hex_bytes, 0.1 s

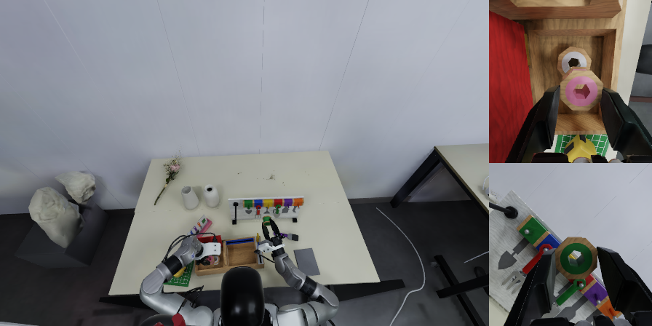R 69 851 398, -33 -29 90, 70 -71 3, 37. L -187 991 297, 26 96 0, 7 -2 -100, 37. Camera 1076, -2 76 65, 100 3 0

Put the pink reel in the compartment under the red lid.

800800800800800800FFF7F17FC7F77FF7E77FCFFF
